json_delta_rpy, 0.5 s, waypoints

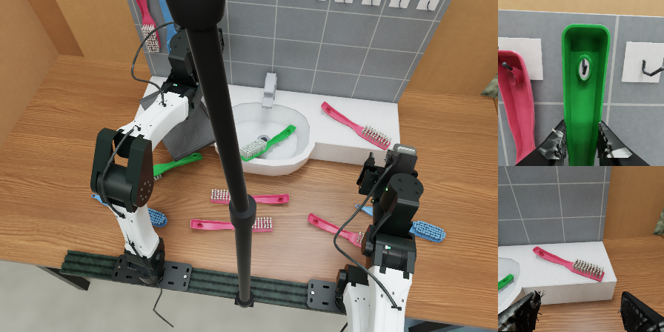R 254 -277 286, 96 -10 -25, -11 -99 -1, 57. L 551 169 401, 98 -5 17, -6 -100 0, 26. Camera -210 -34 981, 51 7 -86, 13 -99 0

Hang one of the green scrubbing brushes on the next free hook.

{"right": {"position": {"x": -0.1, "y": 0.1, "z": -0.2}, "grip": 0.58}, "left": {"position": {"x": 7.9, "y": -0.6, "z": 0.2}, "rotation": {"roll": -0.3, "pitch": -0.1, "yaw": 0.1}, "grip": 0.22}}
